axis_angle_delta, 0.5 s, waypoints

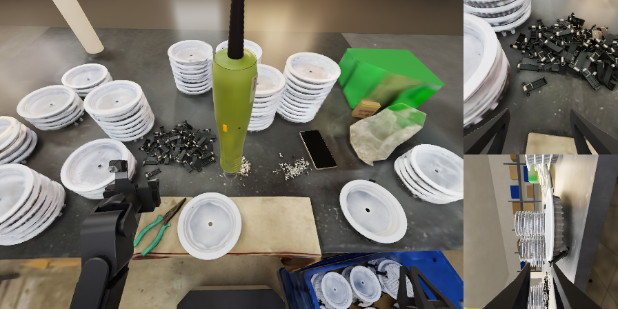R 295 -401 58, 100 -4 -1, -1 0 -100, 23. L 518 255 77, 78 6 -63, 8 -100 1, 68. Camera 325 26 534, 53 -3 -85, -2 -100 2

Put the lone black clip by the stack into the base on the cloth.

right position: 0.0 0.0 0.0; rotation: -0.21 -0.57 -0.79 0.3; gripper: 2.4
left position: 6.9 1.2 -3.0; rotation: -0.15 0.05 0.99 22.6; gripper: 6.7
